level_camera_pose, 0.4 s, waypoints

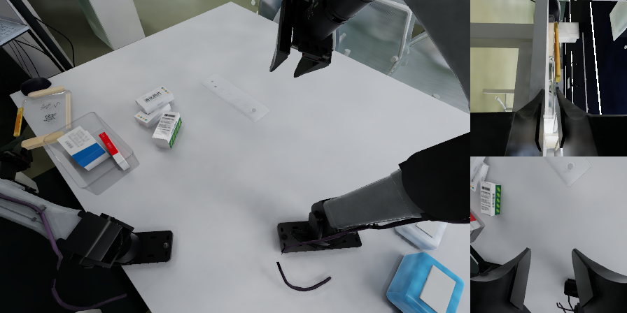R 117 267 395, -28 83 49, 96 29 6, 55. L -670 545 384, -36 2 93, -2 -100 1, 14. Camera 552, 2 85 53, 100 -3 0
R529567349472583549596529506055 L333636346464502593498400501014

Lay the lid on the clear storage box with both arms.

R512567353457571555588547508055 L333628346464502593498400501000
